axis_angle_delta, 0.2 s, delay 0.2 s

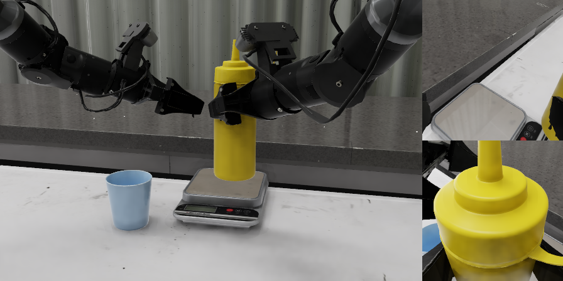R 381 6 205, 63 71 -32, 75 -66 1, 62. L 434 104 201, 59 -72 -37, -77 -64 1, 100. Camera -270 -129 336, 93 24 -27, 25 -97 0

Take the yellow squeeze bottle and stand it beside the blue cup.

right position: 5.9 1.9 1.3; rotation: 0.14 0.00 0.99 10.8; gripper: 5.1
left position: 0.0 0.0 0.0; rotation: -0.07 -1.00 -0.05 0.1
